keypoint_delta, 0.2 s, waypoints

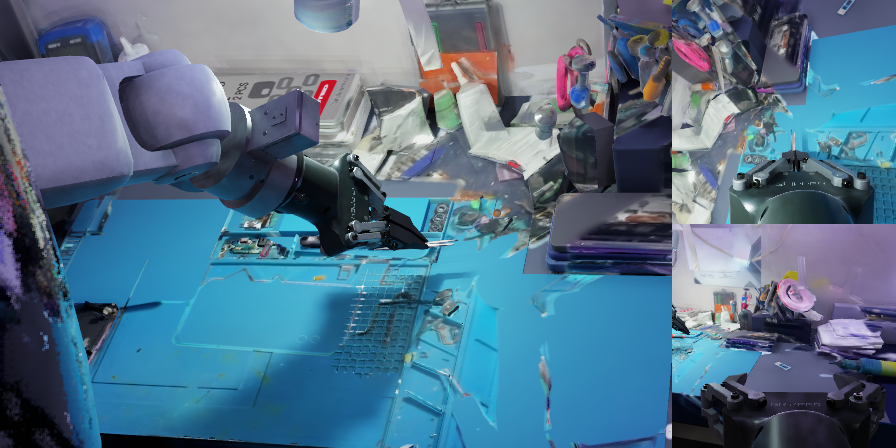R 153 738 516, 8 27 96, 100 -1 -8, 102. L -112 809 856, 55 80 23, -10 34 -94, 3. Camera 852, -16 66 73, 97 23 0

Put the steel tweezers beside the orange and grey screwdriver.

L486495517501499501502502492
